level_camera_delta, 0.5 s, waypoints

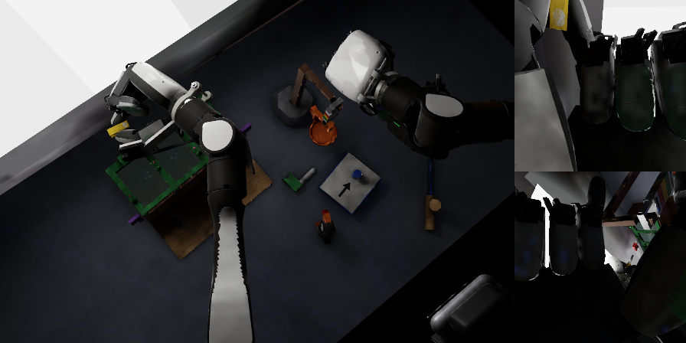R 189 990 377, 0 100 0, 63 0 -77, 70, tips 26 121 72, 30 27 78, 19 75 5, 35 73 -7, 50 72 -24. L -233 1029 312, -47 87 -18, -42 -3 91, 10, tips 39 -96 64, 37 -59 66, 19 -76 8, 34 -74 -5, 46 -74 -24. Camera 1218, 0 97 22, 100 0 0

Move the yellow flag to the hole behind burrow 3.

R500500500500500500505t500499500i500500500 L554501544498517499490
